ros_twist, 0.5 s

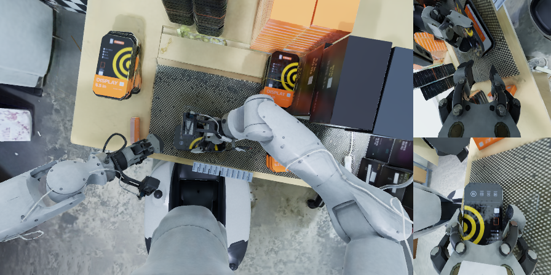R 281 9 34, -28 71 -64, 91 -2 -42, 92. L 257 119 80, 25 -66 -70, -57 49 -66, 33. Camera 358 -30 717, -11 0 -99, 2 -100 0

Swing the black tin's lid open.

right_twist: {linear: {x: 0.000, y: 0.000, z: 0.000}, angular: {x: 0.00, y: 0.00, z: 0.00}}
right_gripper: {position: 0.075}
left_twist: {linear: {x: -0.016, y: -0.036, z: 0.003}, angular: {x: -0.34, y: 0.01, z: 0.31}}
left_gripper: {position: 0.034}
